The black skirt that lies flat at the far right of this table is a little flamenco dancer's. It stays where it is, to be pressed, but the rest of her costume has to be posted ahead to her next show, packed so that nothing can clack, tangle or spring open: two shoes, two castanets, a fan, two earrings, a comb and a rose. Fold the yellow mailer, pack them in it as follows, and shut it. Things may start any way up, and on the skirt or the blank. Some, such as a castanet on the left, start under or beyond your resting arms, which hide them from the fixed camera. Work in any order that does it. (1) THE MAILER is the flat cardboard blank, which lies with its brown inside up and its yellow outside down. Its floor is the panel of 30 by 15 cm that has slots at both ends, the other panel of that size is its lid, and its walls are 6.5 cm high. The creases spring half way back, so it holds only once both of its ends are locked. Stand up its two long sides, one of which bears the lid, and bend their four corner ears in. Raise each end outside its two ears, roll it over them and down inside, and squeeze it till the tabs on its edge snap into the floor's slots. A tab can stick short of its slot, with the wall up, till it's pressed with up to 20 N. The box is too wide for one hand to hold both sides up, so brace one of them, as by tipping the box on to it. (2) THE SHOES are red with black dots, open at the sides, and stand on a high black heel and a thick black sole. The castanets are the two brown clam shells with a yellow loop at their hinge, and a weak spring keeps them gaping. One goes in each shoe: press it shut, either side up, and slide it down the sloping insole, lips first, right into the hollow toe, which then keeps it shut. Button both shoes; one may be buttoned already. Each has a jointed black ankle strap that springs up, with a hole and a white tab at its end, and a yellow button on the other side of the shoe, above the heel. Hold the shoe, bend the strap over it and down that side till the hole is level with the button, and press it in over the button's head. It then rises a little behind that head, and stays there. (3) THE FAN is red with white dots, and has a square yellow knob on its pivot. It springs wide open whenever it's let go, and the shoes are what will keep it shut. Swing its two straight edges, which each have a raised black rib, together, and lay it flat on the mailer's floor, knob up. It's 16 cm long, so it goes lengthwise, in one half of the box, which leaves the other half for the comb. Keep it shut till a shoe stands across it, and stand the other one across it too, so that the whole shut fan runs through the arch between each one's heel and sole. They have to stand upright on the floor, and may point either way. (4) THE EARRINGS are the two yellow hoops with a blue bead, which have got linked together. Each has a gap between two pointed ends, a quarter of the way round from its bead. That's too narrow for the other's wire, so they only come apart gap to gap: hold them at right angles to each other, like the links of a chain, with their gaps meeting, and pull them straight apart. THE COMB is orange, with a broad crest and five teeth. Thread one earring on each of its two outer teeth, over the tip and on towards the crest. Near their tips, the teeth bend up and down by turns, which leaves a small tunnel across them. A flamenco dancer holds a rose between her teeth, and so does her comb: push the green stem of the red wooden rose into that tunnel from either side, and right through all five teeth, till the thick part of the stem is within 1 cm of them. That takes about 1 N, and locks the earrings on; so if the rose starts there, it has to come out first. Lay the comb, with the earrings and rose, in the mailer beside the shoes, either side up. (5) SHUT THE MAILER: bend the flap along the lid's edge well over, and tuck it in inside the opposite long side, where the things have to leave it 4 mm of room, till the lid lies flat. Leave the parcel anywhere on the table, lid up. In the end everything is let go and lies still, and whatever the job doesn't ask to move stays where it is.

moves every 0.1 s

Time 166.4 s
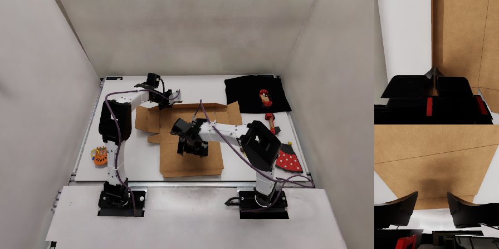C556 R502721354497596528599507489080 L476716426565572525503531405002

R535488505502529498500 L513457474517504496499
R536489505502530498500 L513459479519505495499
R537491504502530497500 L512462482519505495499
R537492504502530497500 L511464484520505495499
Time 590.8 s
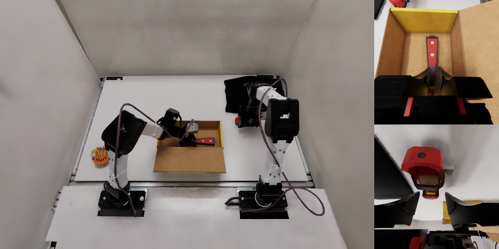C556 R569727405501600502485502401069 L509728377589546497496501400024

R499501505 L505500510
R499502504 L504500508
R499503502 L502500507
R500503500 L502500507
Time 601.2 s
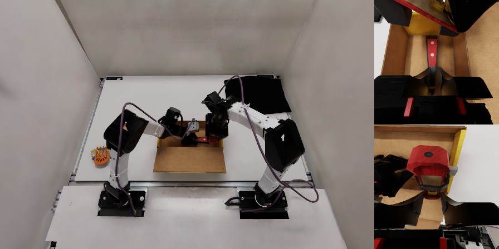C556 R528708368487597519599513498044 L510728379589545497495502400024

R492496502502499504490
R493497502502499503490
R495497501
R497497501
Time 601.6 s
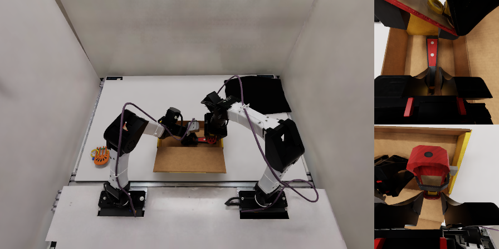C556 R526708369485597520599515499044 L510728379589545497496502400024

R499498500
R499498500
R499498500
R499498500
R500498500
R500498500
R500498500
R500498500
R500498500
R500498500
R500505500498498499490 L500500501
R501512499497497497490 L500500502
R501519500495497496490 L500500502
R501526500493497494490 L500500502
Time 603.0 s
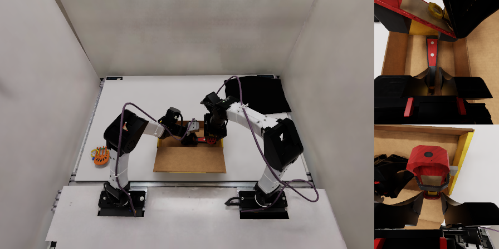C556 R526709369485597519599515500044 L510728379589545497496502400024

R501527500492498494490
R500523500493499495490
R500518500495499496490
R500512500497499498490
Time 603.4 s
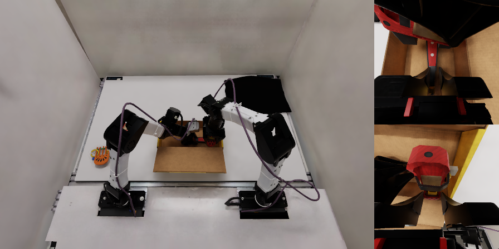C556 R526716369490599512599510500044 L510728379589545497496502400024

R500511500497499498490
R501511500497499497490
R501514499496499497490
R501515499495499496490
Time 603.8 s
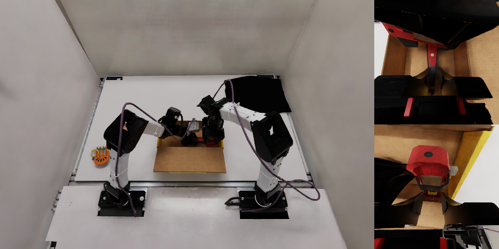C556 R526718369491599511600509500044 L510728379589546497495502400024

R501514499495499496490
R501510499496499497490
R502507497497499498490
R503505496497499498490
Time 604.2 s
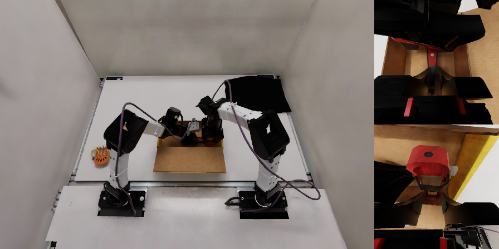C556 R525720370492599509600508500044 L510728379589546497495502400024

R503505496498499498490
R503505496498499498490
R503505496498499498490
R503505496497499498490
R503505496497499498490
R503505496497500498490
R503505496497500498490
R503505496497500498490
R503505496497500498490
R503505496497500498490
R503505496497500498490
R503504496498500498490
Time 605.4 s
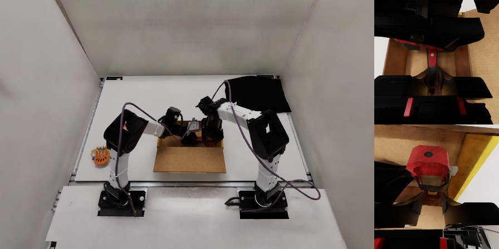C556 R525721370492599508600508501044 L510728380589546497496502400024

R503502497
R502500497
R502500497
R502500497
R502500497
R502500497
R503500497
R503500497
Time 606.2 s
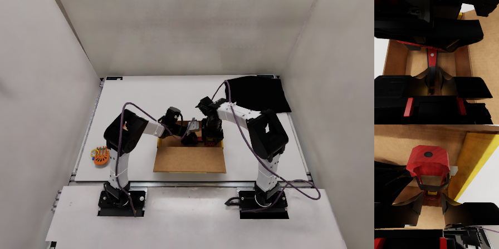C556 R526721369493599507600507501044 L510728380589546497496502400024

R502500498
R502500498
R502500498
R502500498
R502500499
R502500499
R502500499
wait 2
R501502499 L501500501500499501490
R501503500499500499490 L500500502
R501507500498500498490 L500500502
R501510500497500498490 L500500502
R501512500497500497490 L500500502
